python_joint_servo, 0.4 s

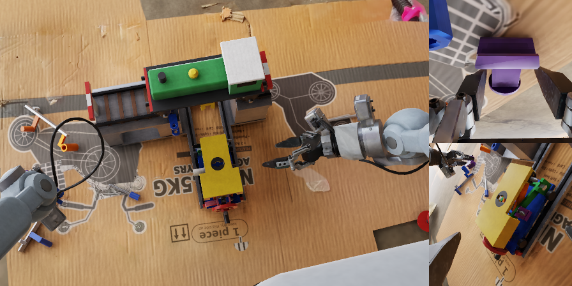R joints -11 38 -86 75 97 5 -40, 348 -113 140, 16 86 -48, 51 -49 -71, 100. L joints 25 -37 60 -71 62 4 40, 440 458 28, 36 31 -88, -55 84 7, 49. Camera 110 65 1206, 26 -6 -96, -22 -98 0
right.servo_j([-0.200, 0.668, -1.503, 1.306, 1.687, 0.093, -0.701])
right.gripper.move(0.100)
left.servo_j([0.438, -0.654, 1.051, -1.232, 1.089, 0.072, 0.696])
left.gripper.move(0.049)

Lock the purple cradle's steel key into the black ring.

right.gripper.move(0.101)
left.servo_j([0.435, -0.667, 1.049, -1.208, 1.085, 0.066, 0.690])
left.gripper.move(0.000)
